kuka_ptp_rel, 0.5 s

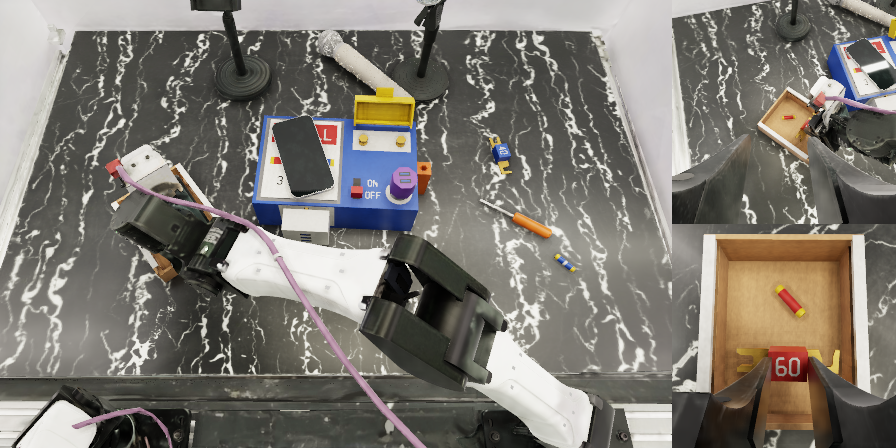R joints 66 141 113 -10 24 18, 306 252 62, 66 50 -56, 61 -80 1, 28. L joints 54 59 88 -76 64 42, 213 362 381, 91 -28 -31, -29 -96 4, 42. Camera -2 1 717, 42 0 -91, 0 -100 0

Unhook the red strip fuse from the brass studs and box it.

R: PTP_REL {A1 0.06, A2 -0.23, A3 -0.11, A4 0.01, A5 0.06, A6 0.05}
R: GRIP(0.0)
L: PTP_REL {A1 0.01, A2 0.09, A3 0.00, A4 0.07, A5 -0.01, A6 -0.18}
L: GRIP(42.5)
